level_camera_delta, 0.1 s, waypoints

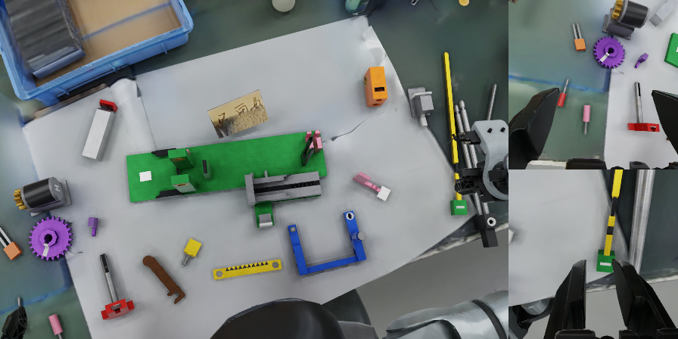R 349 757 104, -9 100 0, 99 9 5, 22. L -352 662 -99, -13 76 64, 87 -22 44, 82. Camera 824, 0 98 18, 100 0 0

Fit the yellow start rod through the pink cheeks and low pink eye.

R501500501499501497499 L500500500500500500500
